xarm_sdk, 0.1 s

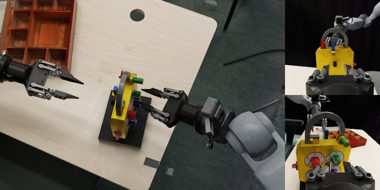R 442 180 137, 12 91 -39, 99 -8 12, 33. L 383 330 166, 17 -97 -20, -98 -18 2, 39. Camera 108 33 1015, 35 15 -92, 40 -92 0
right.set_servo_cartesian([441.6, 180.2, 137.3, 162.9, -66.1, 100.8])
right.set_gripper_position(309)
left.set_servo_cartesian([383.1, 330.2, 166.2, 173.2, -78.5, -73.0])
left.set_gripper_position(374)

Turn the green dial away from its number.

right.set_servo_cartesian([440.8, 184.6, 136.4, 163.0, -65.9, 100.7])
right.set_gripper_position(312)
left.set_servo_cartesian([383.1, 330.2, 166.2, 173.2, -78.6, -72.9])
left.set_gripper_position(389)
